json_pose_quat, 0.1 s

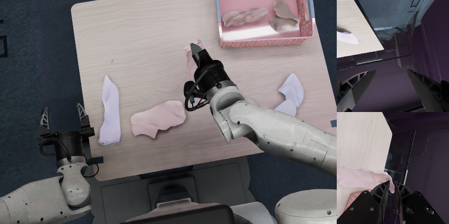R 433 -130 201, 88 23 -41, 36 22 90, 9. L 345 263 132, 97 11 -23, -7 98 20, 75. Camera 139 -5 1077, 15 -3 -99, -17 -99 0
{"right": {"position": [0.433, -0.130, 0.201], "rotation": [0.358, 0.473, 0.694, 0.408], "gripper": 0.009}, "left": {"position": [0.345, 0.263, 0.132], "rotation": [0.613, 0.035, 0.783, 0.101], "gripper": 0.075}}

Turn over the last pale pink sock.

{"right": {"position": [0.432, -0.129, 0.201], "gripper": 0.000}, "left": {"rotation": [0.612, 0.036, 0.783, 0.100], "gripper": 0.076}}
